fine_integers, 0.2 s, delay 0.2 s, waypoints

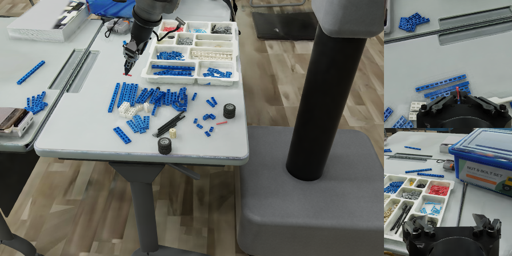R 290 -334 122, 78 19 -60, 23 -97 -1, 88. L 552 118 65, 38 -12 -91, -22 -97 4, 3. Camera 326 934 568, 5 -77 -64, -100 -7 0
28995,-33427,12184,-26918,-3123,-13455,8780,55214,11813,6510,29800,-3237,6196,313

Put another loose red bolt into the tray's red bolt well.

28995,-33427,12185,-26918,-3123,-13455,8780,54379,8272,6630,29330,-4614,6374,0
